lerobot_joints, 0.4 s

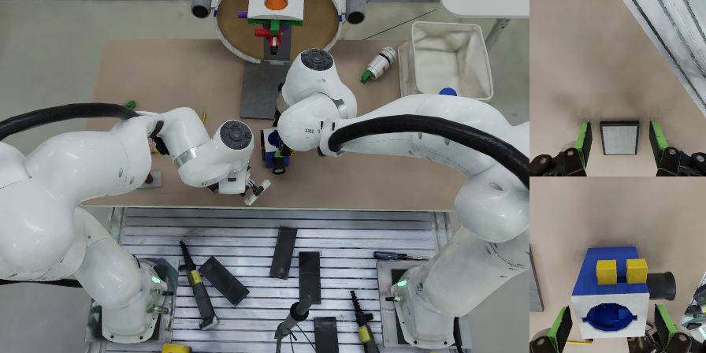R joints 50 -3 -3 -131 14 136 123, 356 5 97, -2 20 -98, -100 -10 0, 87. L joints -44 -16 -4 -157 18 139 67, 274 154 15, 13 16 -98, -77 63 0, 65. Camera -245 18 1165, 42 2 -91, 2 -100 -1
{"right_j1.pos": 50.0, "right_j2.pos": -2.6, "right_j3.pos": -3.1, "right_j4.pos": -131.1, "right_j5.pos": 13.7, "right_j6.pos": 136.2, "right_j7.pos": 122.8, "right_grip.pos": 100, "left_j1.pos": -44.0, "left_j2.pos": -16.1, "left_j3.pos": -4.0, "left_j4.pos": -157.4, "left_j5.pos": 17.7, "left_j6.pos": 138.5, "left_j7.pos": 67.5, "left_grip.pos": 74}

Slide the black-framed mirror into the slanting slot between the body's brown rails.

{"right_j1.pos": 50.0, "right_j2.pos": -2.4, "right_j3.pos": -3.0, "right_j4.pos": -131.1, "right_j5.pos": 13.9, "right_j6.pos": 136.6, "right_j7.pos": 122.7, "right_grip.pos": 95, "left_j1.pos": -43.8, "left_j2.pos": -15.8, "left_j3.pos": -3.9, "left_j4.pos": -157.4, "left_j5.pos": 17.9, "left_j6.pos": 138.9, "left_j7.pos": 67.4, "left_grip.pos": 69}
